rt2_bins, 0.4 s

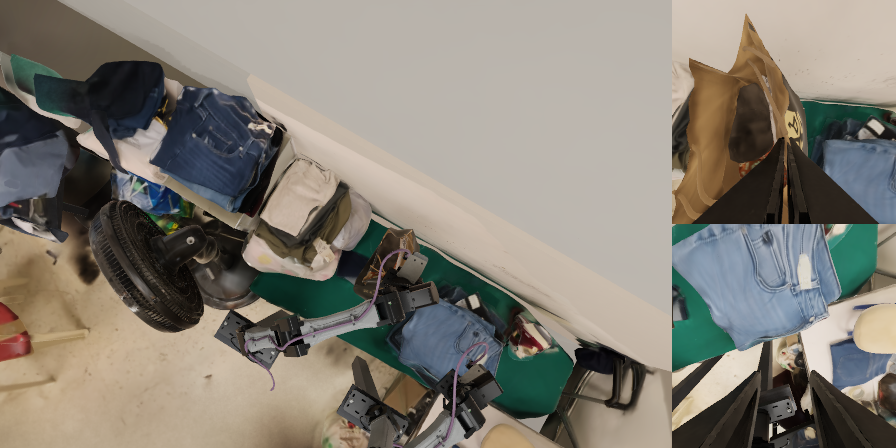R 213 -351 374, 8 -14 -99, -27 -96 11, 44. L 422 -64 406, 56 5 -83, 8 -100 -1, 2. Camera 295 92 1698, 11 6 -99, 51 -86 0

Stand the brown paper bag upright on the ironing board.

0 128 128 128 128 128 128 126 129 116 84 128 129 127 255
